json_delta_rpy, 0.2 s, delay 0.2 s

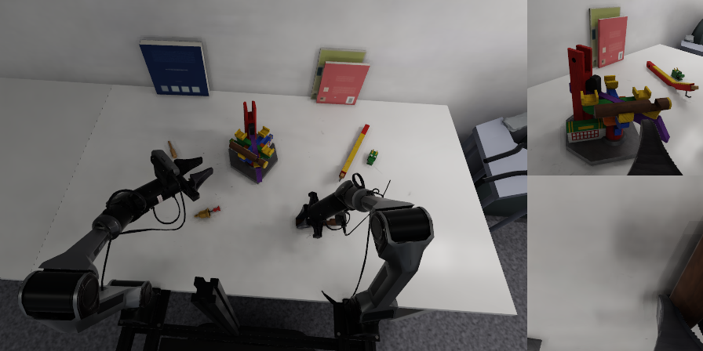R 261 -142 16, -3 50 -86, -100 -8 -1, 22. L 312 146 240, 68 -71 -18, -72 -69 4, 40. Camera -125 -22 948, 51 1 -86, 5 -100 2

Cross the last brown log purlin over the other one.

{"right": {"position": {"x": -0.4, "y": 0.0, "z": 11.9}, "grip": 0.00}, "left": {"grip": 0.41}}
